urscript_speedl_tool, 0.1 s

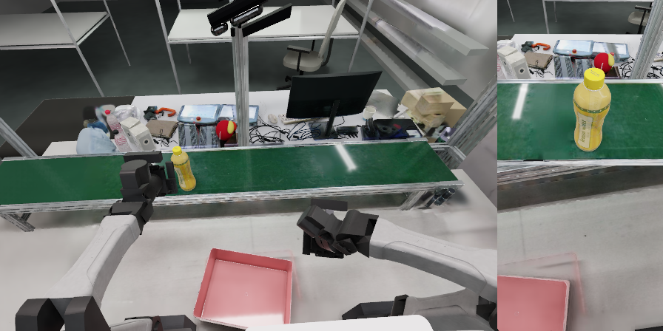R 196 699 279, 0 88 48, 100 4 -9, 58. L -282 608 474, -5 41 91, 100 -1 6, 66. Camera 1013, -1 75 67, 100 1 0

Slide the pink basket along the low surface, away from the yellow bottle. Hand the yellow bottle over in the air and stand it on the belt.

speedl(in_tool([-0.200, -0.105, 0.121, -0.05, -0.26, -0.01]), a=5) # right
rq_move(76) # right
speedl(in_tool([-0.015, 0.013, 0.065, -0.02, 0.19, 0.02]), a=5) # left
rq_move(36) # left
